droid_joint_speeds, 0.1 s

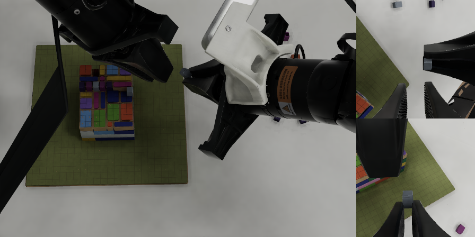R joints 34 97 -34 -38 -19 12, 284 -45 101, 43 60 -67, 87 -48 13, 6. L joints -27 114 -77 -46 59 29, 290 2 120, -22 -60 -76, -41 -65 64, 14. Camera -22 14 680, 41 -6 -91, -4 -100 4

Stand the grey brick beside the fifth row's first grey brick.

[0.07, 0.03, 0.02, 0.25, -0.04, -0.19, 0.99, -0.01, 0.00, 0.03, -0.01, -0.03, 0.02, 0.86]
